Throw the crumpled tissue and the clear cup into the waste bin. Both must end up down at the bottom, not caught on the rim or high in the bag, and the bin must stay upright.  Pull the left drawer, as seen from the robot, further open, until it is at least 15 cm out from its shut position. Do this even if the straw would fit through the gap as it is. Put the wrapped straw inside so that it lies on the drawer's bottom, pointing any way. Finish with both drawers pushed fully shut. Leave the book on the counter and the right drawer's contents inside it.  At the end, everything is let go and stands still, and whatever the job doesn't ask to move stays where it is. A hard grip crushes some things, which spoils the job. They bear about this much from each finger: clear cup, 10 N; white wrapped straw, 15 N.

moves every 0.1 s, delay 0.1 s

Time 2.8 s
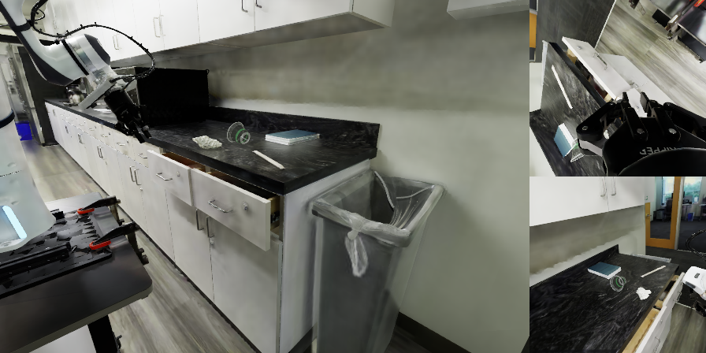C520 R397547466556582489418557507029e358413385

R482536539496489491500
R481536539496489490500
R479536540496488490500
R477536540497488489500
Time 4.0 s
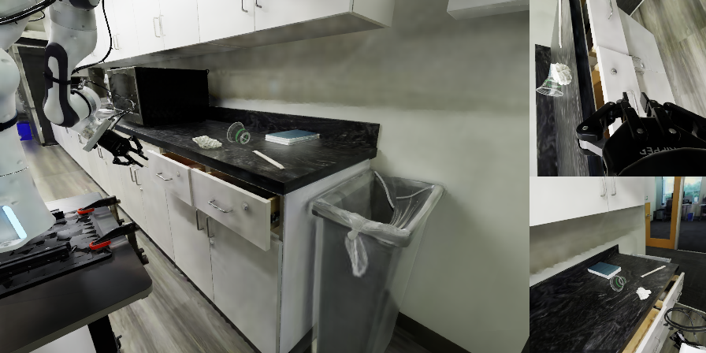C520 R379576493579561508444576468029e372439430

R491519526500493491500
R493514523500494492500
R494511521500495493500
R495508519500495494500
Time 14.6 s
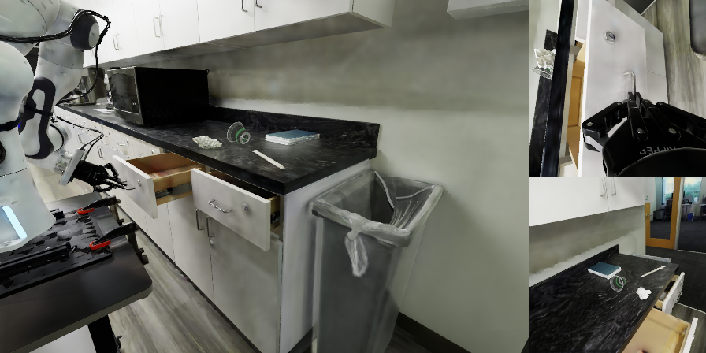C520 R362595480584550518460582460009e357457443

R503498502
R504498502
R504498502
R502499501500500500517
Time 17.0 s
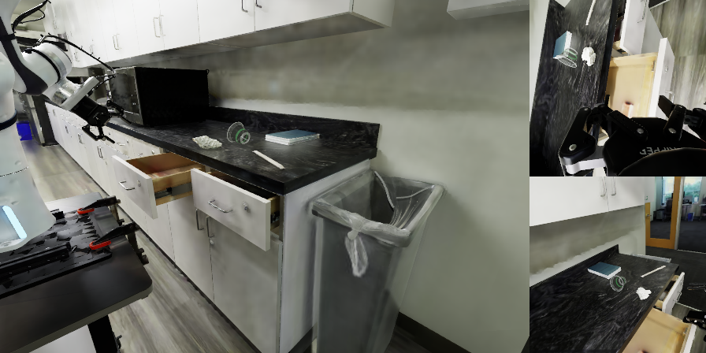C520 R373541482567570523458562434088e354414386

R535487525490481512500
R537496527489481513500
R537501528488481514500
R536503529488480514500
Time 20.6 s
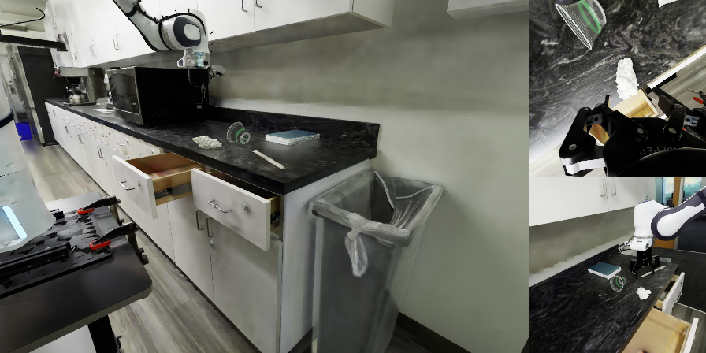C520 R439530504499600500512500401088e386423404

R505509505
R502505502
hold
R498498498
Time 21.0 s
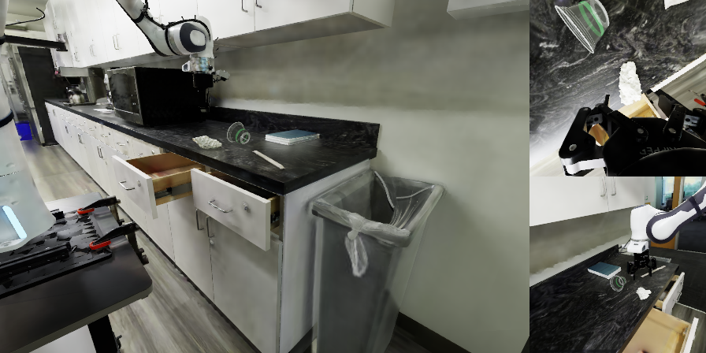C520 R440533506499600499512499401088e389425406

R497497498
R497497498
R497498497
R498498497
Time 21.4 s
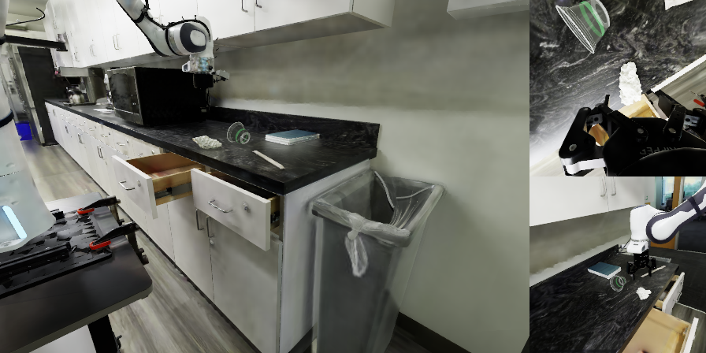C520 R440533506499600499513499401088e389425406

R498498497
R498498497
R498499497
R498500497
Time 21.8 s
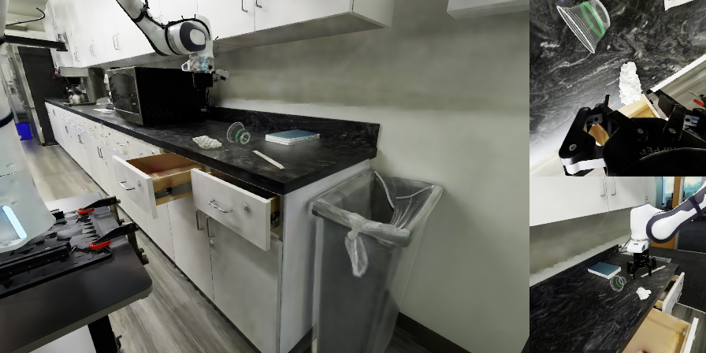C520 R440533506499600499513499401088e389425406

R498501497
R498502498
R499502499
hold
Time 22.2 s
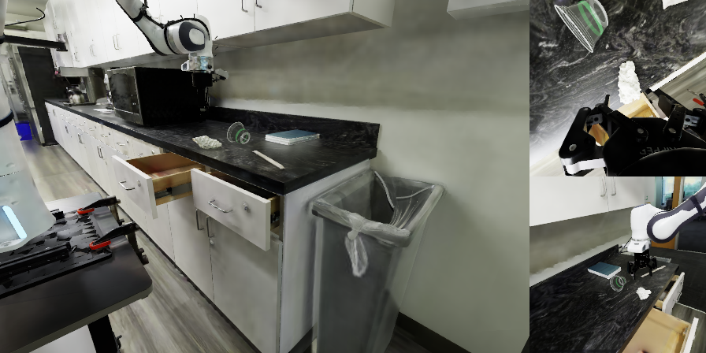C520 R440533505499600499512499401088e388425406

hold
R501500502
R501500502
R503507502501496499500
R505514503501492499500
R509528503502484499500
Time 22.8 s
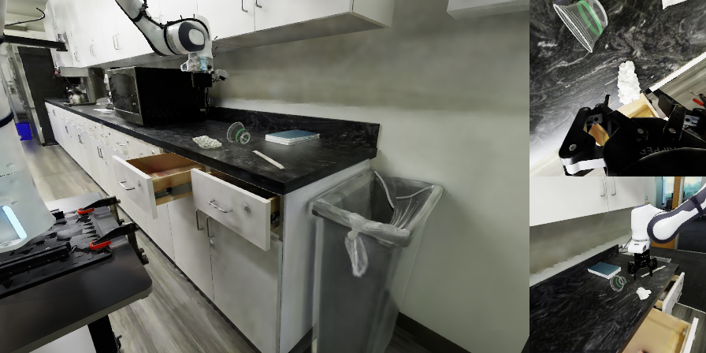C520 R440533505500600499513499401088e388425406

R512540504502478500500
R514548505502477501500
R515551505501479501500
R513548505501485501500
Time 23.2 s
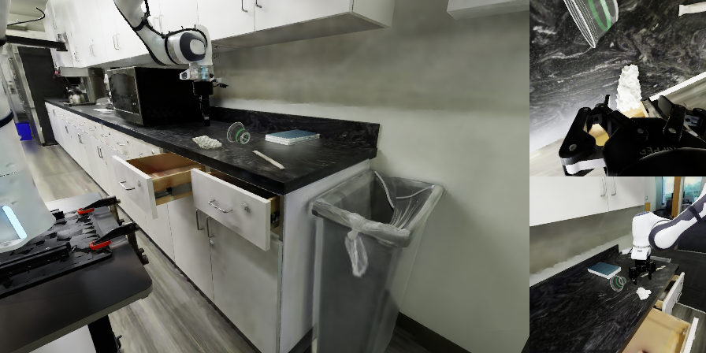C520 R442544505502600500532499405088e391427408

R509544505501491501500
R506537505501495502500
R505532505501496501500
R506523504501497501500
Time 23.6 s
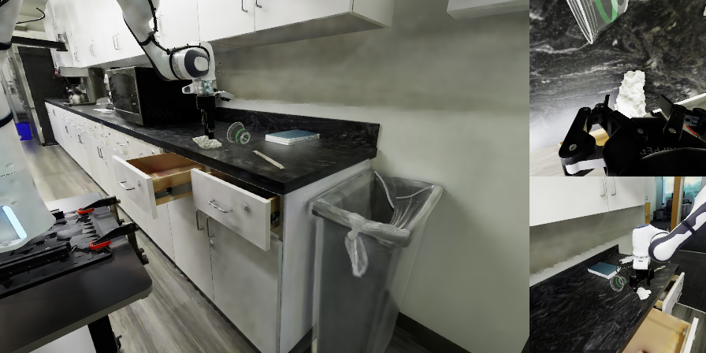C520 R443555505501600500538499408088e395431411

R506518504
R506512503501498501460
R506508503501498501460
R507506502501498501460
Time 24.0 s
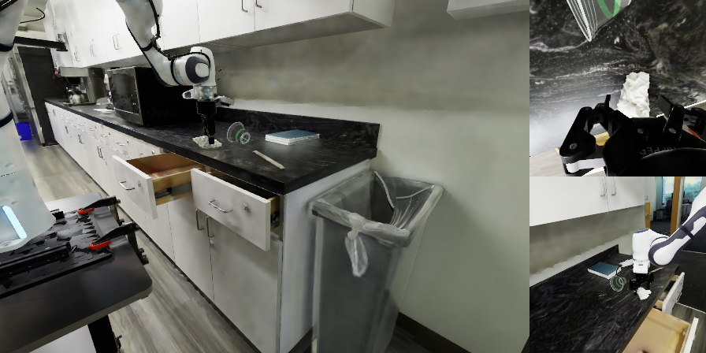C520 R443558506501600500539500408075e396433412

R507506502501498501460
R507506502501498501460
R506506502501498501460
R505506502501499501460
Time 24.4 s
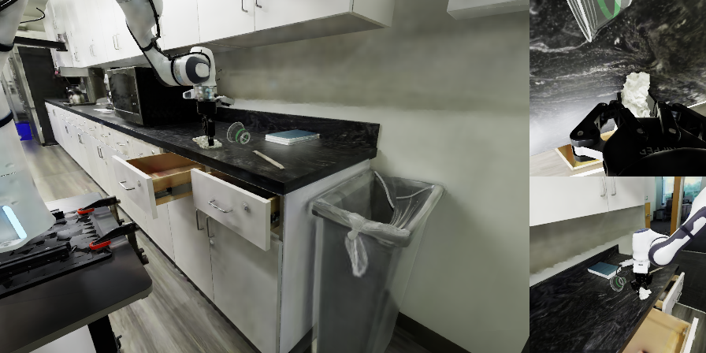C520 R443558506502600501540500408050e396433412

R504506502500499501460
R502505502500500501460
R501505502
R501505502
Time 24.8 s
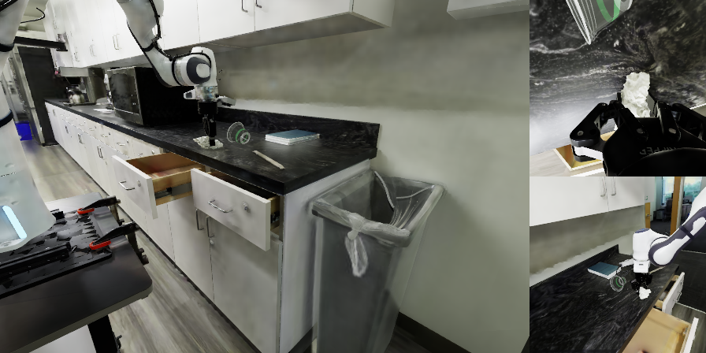C520 R444558505502600501540500408050e397433412

R501505502
R501505502
R501497502
R501488502
R504467501
R506447499
R507430495
R506420492
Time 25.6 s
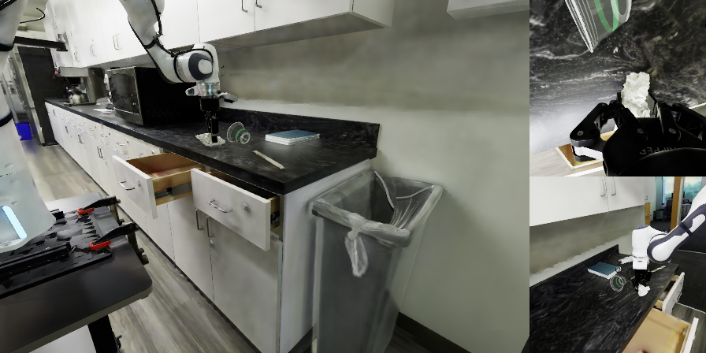C520 R448550506502600501540501408050e396431410

R502431491
R498447491
R493469493
R490484495499500503490
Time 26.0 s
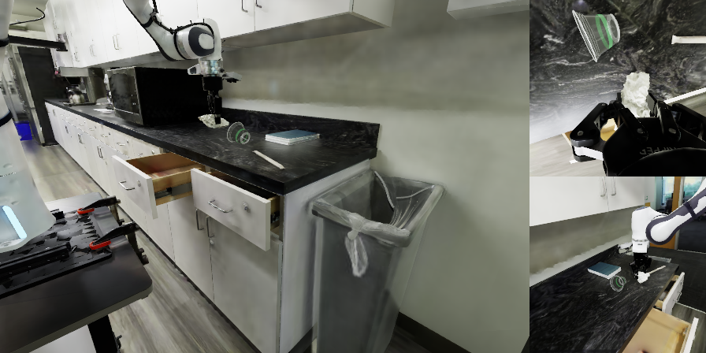C520 R451534505503600502540500408050e393427406

R490491497499500503490
R490492497499500503490
R490492498499501503490
R490492498499501503490
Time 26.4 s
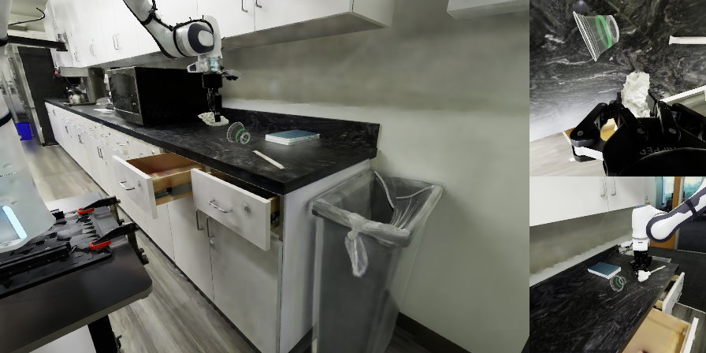C520 R451534504503600501540500409050e392426405

R492492498
R495492499
R498493498
R499496499
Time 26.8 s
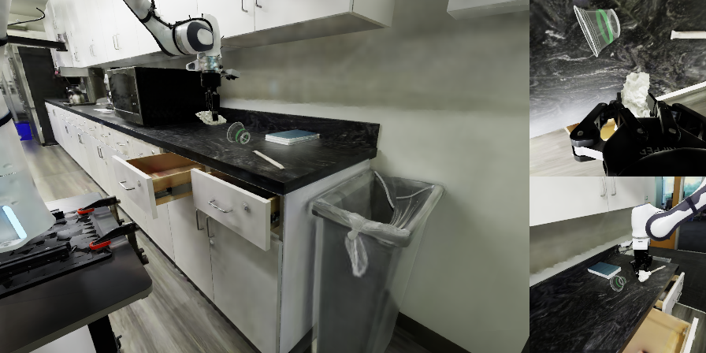C520 R449532504500600501540500408050e392426405

hold
hold
R500502500
R500502500
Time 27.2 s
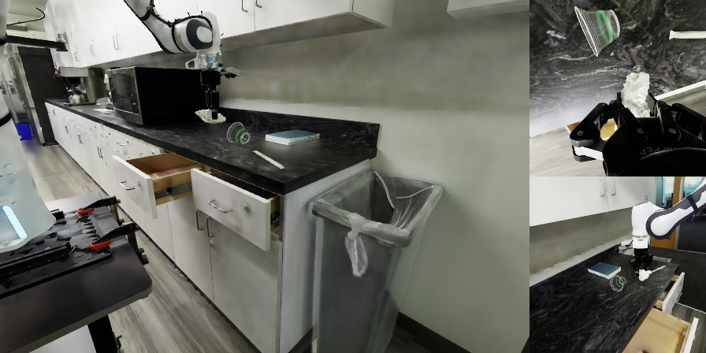C520 R449531504500600501540500408050e392426405

R500502500
R501502500
R500502500
R500502500
R500502500
R501502500
R500502500
R501502500
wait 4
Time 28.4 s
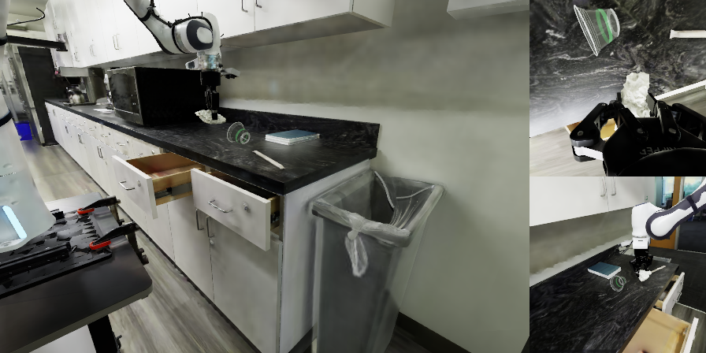C520 R449532504500600500540500408050e392426405

hold
R504500498
R508499497501501499490
R517499492502503498490
R525498488503505497490
R534498483504507496490
R539497479504508496490
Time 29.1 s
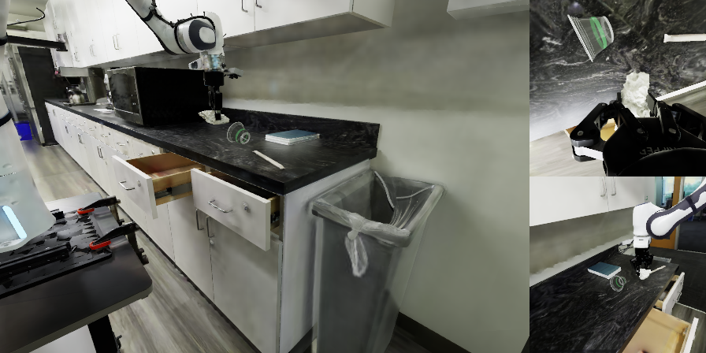C520 R454532502501600501537501407050e393426404

R540496477504509496490
R540495476505509495490
R539494477505509495490
R538494477505509495490
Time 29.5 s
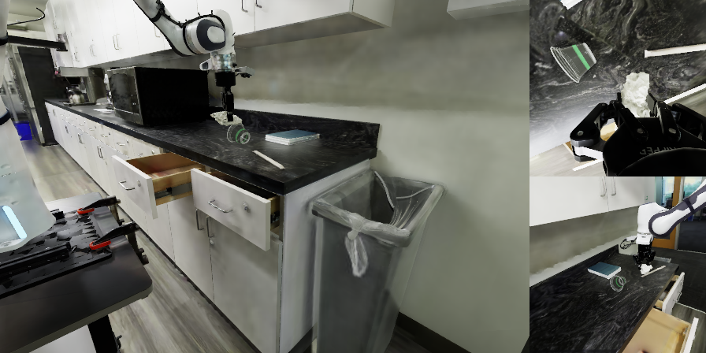C520 R469532494506600505528503404050e395426401

R537493477505509495490
R537493477505510495490
R537493477505510496490
R537493477505510496490
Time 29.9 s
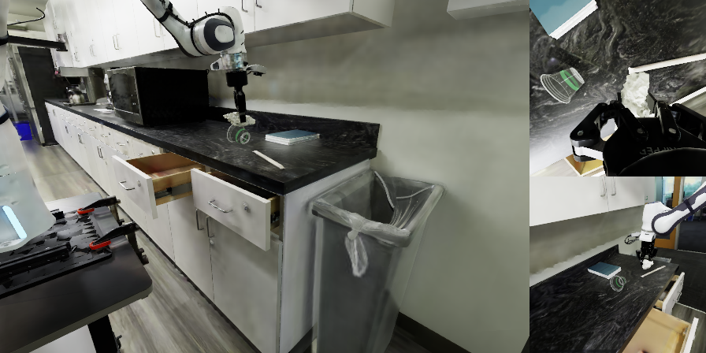C520 R482531487511599508519506402050e397426399

R537493478505510496490
R538494479505510496490
R538495481505510496490
R540495482505511496490
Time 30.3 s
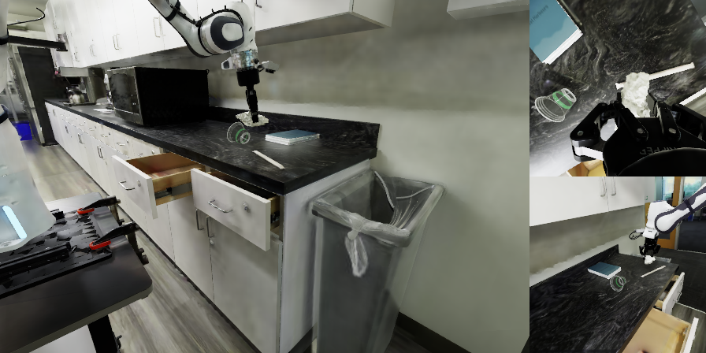C520 R494529479516598511511509401050e399426397

R541496483505511496490
R543497485505511496490
R545497486505511496490
R546497487506511496490
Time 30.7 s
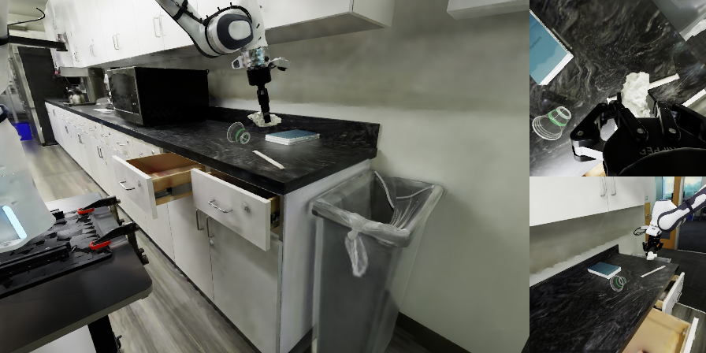C520 R505528471521597512502512401050e402427395

R547498488506511496490
R548498487506512496490
R548498488505512496490
R549497488505511496490
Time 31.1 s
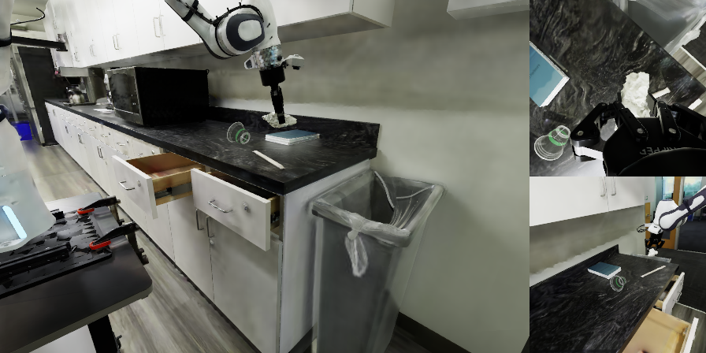C520 R518528464526596514493516402050e406429394

R549497488506511496490
R549497488506511495490
R549502488506511495490
R549506488506511496490
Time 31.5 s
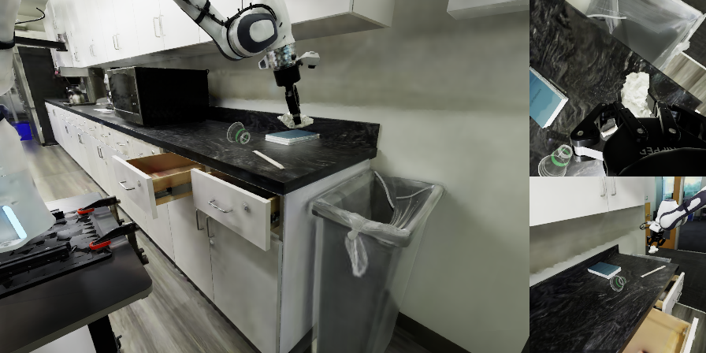C520 R531527457531594515485520403050e411433393

R547509489506511496490
R548514489505511496490
R548517490505511496490
R547519491505511496490
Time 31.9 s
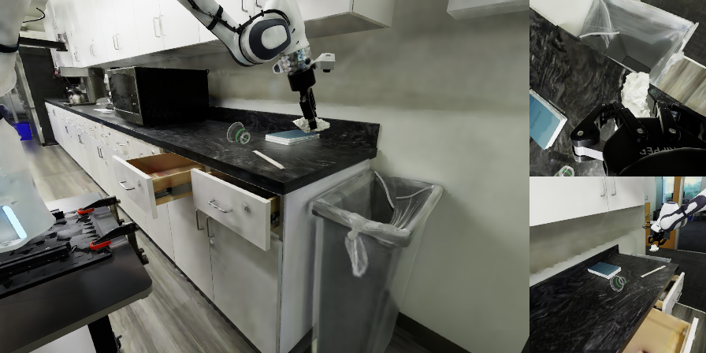C520 R543531450535592515477524406050e417438393

R547520491506510496490
R548521490506510495490
R548520489506510495490
R549520488505511495490
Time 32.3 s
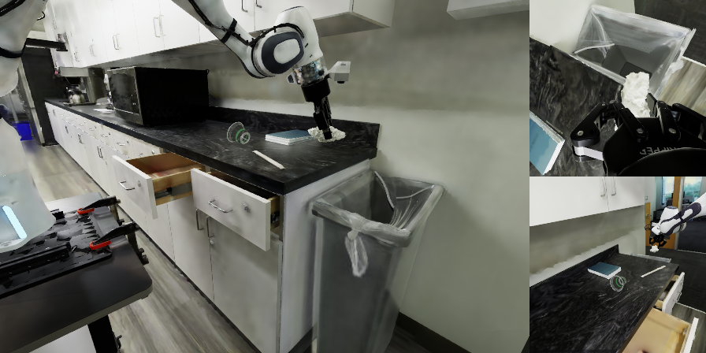C520 R554537445540590515470529409050e423446393

R549520489505511495490
R549519490506510495490
R549519491506510495490
R546518491506509495490
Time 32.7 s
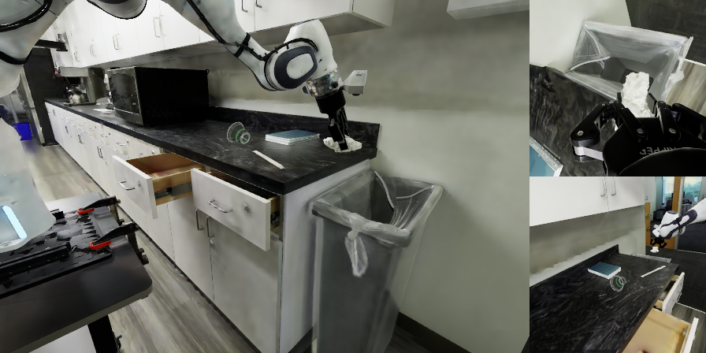C520 R564543439544589515464532412050e429454392

R543516493505509495490
R537513496504508496490
R529508500504506496490
R525506502504505497490
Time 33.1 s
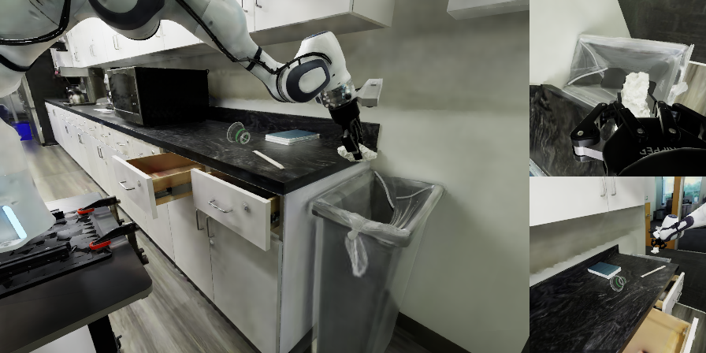C520 R575549434547587514459536416050e434464392

R521504502503505497490
R519503502503505498490
R517503501503504498490
R515503502503504499490
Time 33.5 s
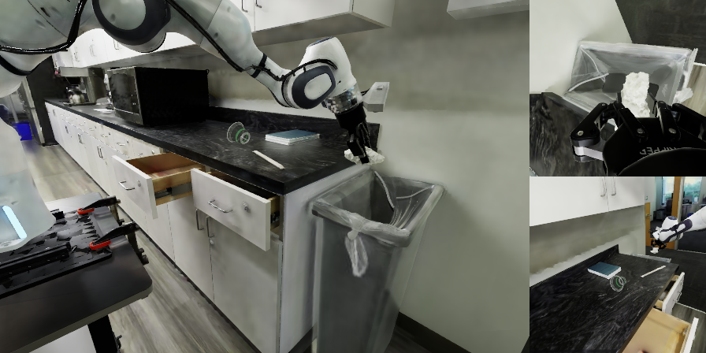C520 R578550433549586514458538417050e436469392

R513503502502504499490
R512503502502504499490
R511503501502504499490
R509502502502503500490
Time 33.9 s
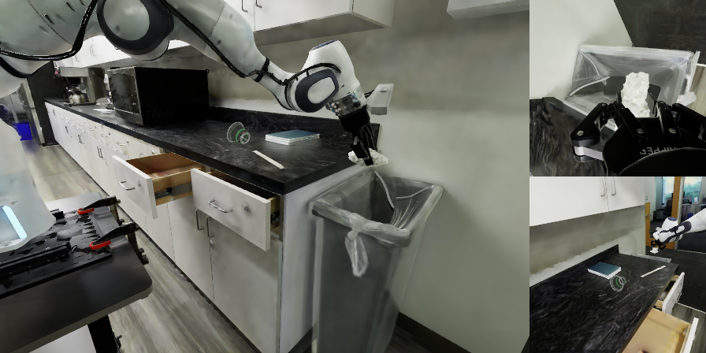C520 R581551432551585514457539419050e437473391

R507501502502503500539
R505500503501502500539
R504499504501502501539
R503499505501502501531
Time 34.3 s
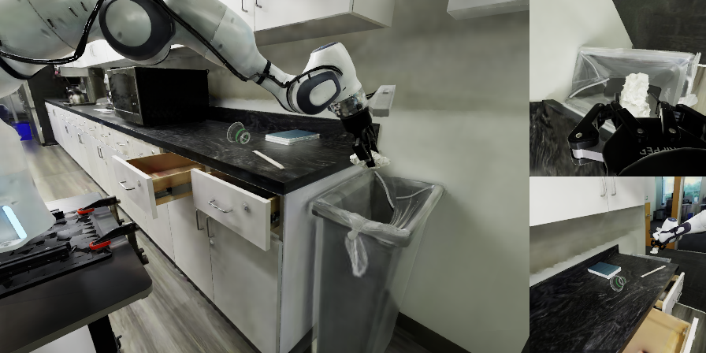C520 R583552432551585514457540419067e438475391

R503499505501502501521
R502499504501502500511
R501500504
R500501503
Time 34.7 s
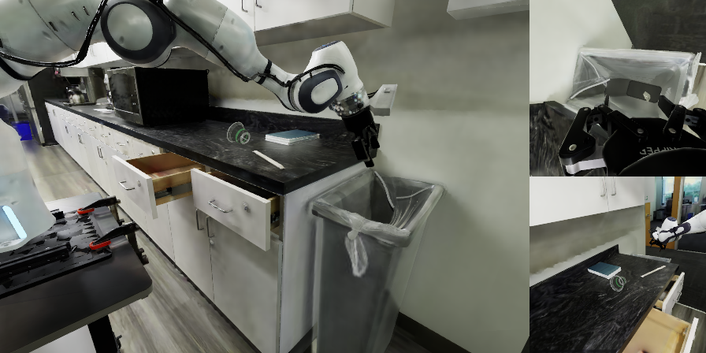C520 R583552432551585514455540420088e438477392

R500501503
hold
hold
R500499498
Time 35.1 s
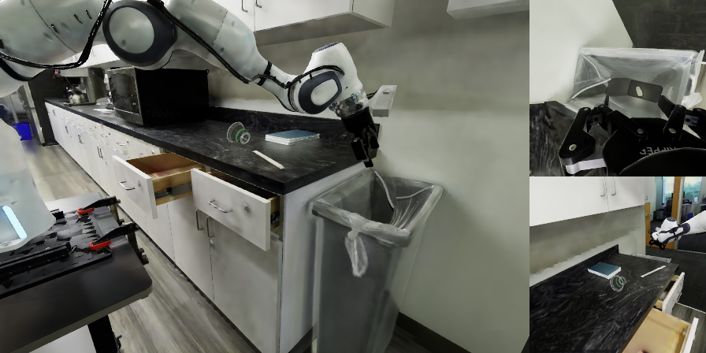C520 R583552433551585514455541420088e438478392

R500499497
R499500498
hold
hold
